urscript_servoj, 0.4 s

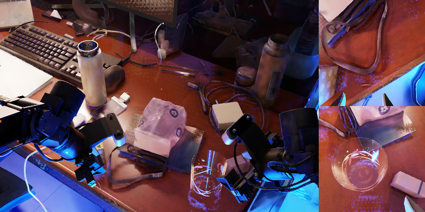R joints 12 80 55 -25 -25 -31, 345 -161 123, 46 54 -71, 77 -63 2, 88. L joints -20 93 69 -39 14 40, 353 131 98, 30 -37 -88, -88 -47 -10, 39. Camera -129 -36 719, 74 5 -68, 7 -100 0
servoj([0.2077, 1.3939, 0.9575, -0.4438, -0.4394, -0.5444]) # right
rq_move(0) # right
servoj([-0.3484, 1.6244, 1.2097, -0.6813, 0.2397, 0.7030]) # left
rq_move(142) # left

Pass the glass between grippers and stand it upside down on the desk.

servoj([0.2089, 1.3926, 0.9637, -0.4519, -0.4506, -0.5484]) # right
servoj([-0.4068, 1.8825, 1.5776, -1.0062, 0.2463, 0.8568]) # left
rq_move(145) # left
